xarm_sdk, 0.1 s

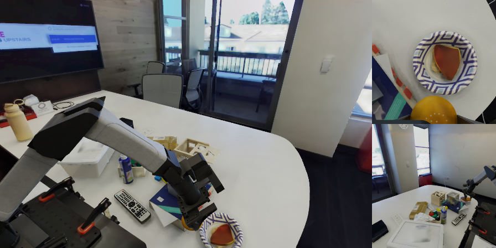R 344 -354 108, 31 -32 -90, -70 -71 1, 68. Camera -14 -529 654, 79 43 -44, 48 -88 0
arm.set_servo_cartesian([344.4, -354.2, 107.8, 179.4, -26.4, -44.1])
arm.set_gripper_position(787)

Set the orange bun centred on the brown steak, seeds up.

arm.set_servo_cartesian([349.4, -378.8, 106.9, 180.1, -28.1, -46.9])
arm.set_gripper_position(717)
